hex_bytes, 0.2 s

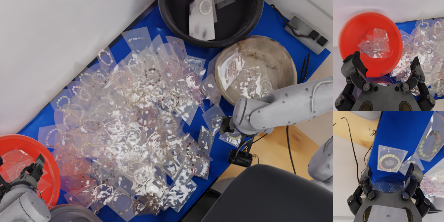R 229 1099 195, 0 100 1, -97 0 24, 96. L -393 933 50, -38 81 44, 76 0 66, 121. Camera 1128, 0 97 23, 100 0 0

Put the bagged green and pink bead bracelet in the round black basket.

80480987C7F57E680F4C7800800800800800800000
